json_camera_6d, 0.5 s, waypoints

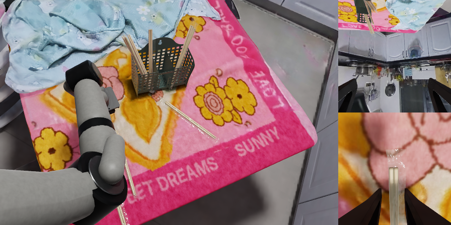R -211 4 844, -21 35 91, 87 -35 34, 29. L -296 -299 491, 55 -6 83, -54 -78 30, 89. Camera 788, 15 -46 -88
{"right": {"position": [-0.211, 0.004, 0.844], "rotation": [-0.442, -0.867, 0.231, 0.872, -0.355, 0.338], "gripper": 0.029}, "left": {"position": [-0.296, -0.299, 0.491], "rotation": [-0.633, 0.617, 0.468, -0.540, -0.785, 0.304], "gripper": 0.089}}

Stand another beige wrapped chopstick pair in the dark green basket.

{"right": {"position": [-0.212, 0.003, 0.850], "rotation": [-0.451, -0.866, 0.217, 0.868, -0.368, 0.334], "gripper": 0.024}, "left": {"position": [-0.296, -0.299, 0.491], "rotation": [-0.633, 0.617, 0.468, -0.540, -0.785, 0.304], "gripper": 0.089}}
